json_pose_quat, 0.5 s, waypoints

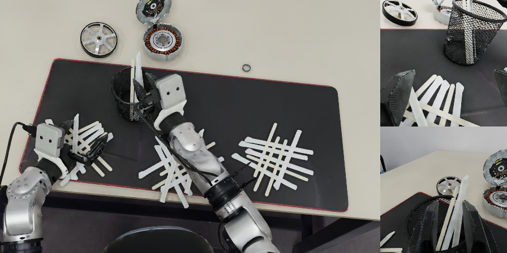R 440 9 124, 89 45 -1, 45 -89 -12, 26. L 364 128 64, 77 -58 -26, -54 -82 22, 82. Camera 0 1 861, 41 -9 -91, -10 -99 6
{"right": {"position": [0.440, 0.009, 0.124], "rotation": [0.204, -0.700, -0.126, -0.673], "gripper": 0.026}, "left": {"position": [0.364, 0.128, 0.064], "rotation": [0.257, 0.776, -0.163, 0.552], "gripper": 0.082}}

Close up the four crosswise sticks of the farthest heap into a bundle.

{"right": {"position": [0.436, 0.016, 0.125], "rotation": [0.213, -0.696, -0.128, -0.673], "gripper": 0.027}}
